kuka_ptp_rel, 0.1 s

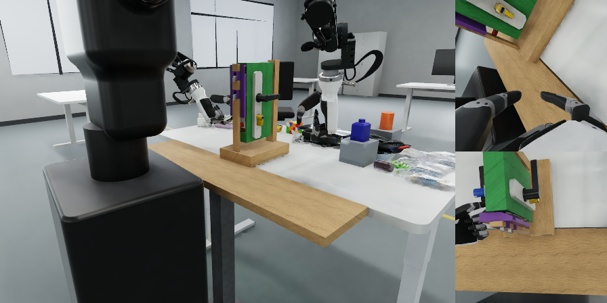R joints 102 -32 -60 75 30 15 -19, 405 -235 167, -18 77 -61, 57 -42 -70, 23, tips -3 114 203, -4 158 209, -13 120 143, -34 125 145, -52 130 146. L joints -58 40 -2 -89 -66 24 16, 409 90 163, 64 -77 -6, -12 -2 -99, 21, tips 11 115 205, 12 156 209, 20 120 144, 41 126 145, 59 131 145. Camera -231 -769 348, 55 78 -30, 81 -58 -1

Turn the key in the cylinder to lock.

R: GRIP(26.4)
L: PTP_REL {A1 0.57, A2 2.34, A3 0.26, A4 -1.66, A5 0.51, A6 -0.88, A7 0.35}
L: GRIP(27.3)
